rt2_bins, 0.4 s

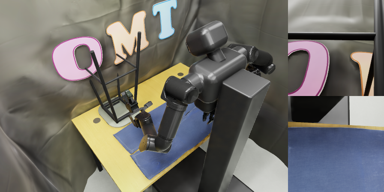R 58 -100 111, -1 40 -91, 100 -1 -1, 27. L 447 273 336, 71 0 71, 71 0 -71, 70. Camera -491 762 1208, 62 -42 -66, -61 -79 -7

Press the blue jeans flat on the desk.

0 130 127 129 128 127 128 190 128 128 128 128 128 128 90
